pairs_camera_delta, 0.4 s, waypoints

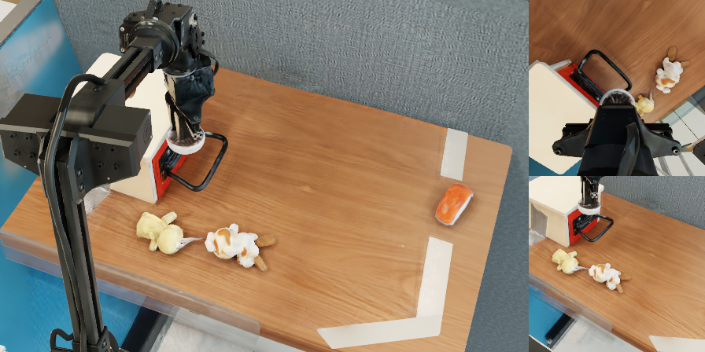R -97 -61 923, -1 65 76, 41 70 -58, 14. Camera 811, 0 -63 -77

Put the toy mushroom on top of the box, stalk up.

position x=-84 y=-26 z=+6 rotation rx=+0.2 ry=+4.0 rz=+4.7 grip=-7
